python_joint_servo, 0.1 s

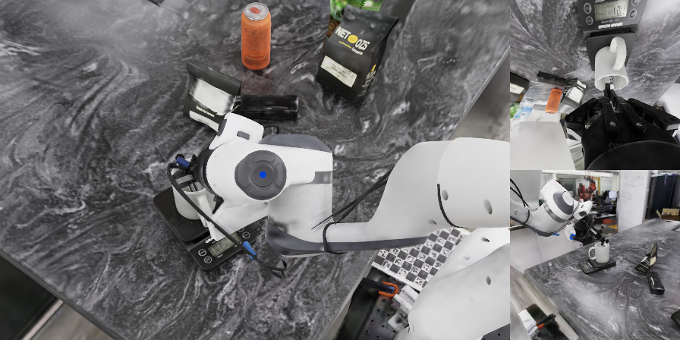R joints -12 -28 19 -150 -36 154 65, 513 18 158, 58 -33 -75, 50 87 0, 12. Camera 60 600 1186, 28 -50 -82, -87 -50 0
arm.servo_j([-0.211, -0.486, 0.326, -2.622, -0.634, 2.688, 1.135])
arm.gripper.move(0.012)

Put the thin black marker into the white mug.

arm.servo_j([-0.211, -0.494, 0.327, -2.624, -0.635, 2.686, 1.135])
arm.gripper.move(0.000)
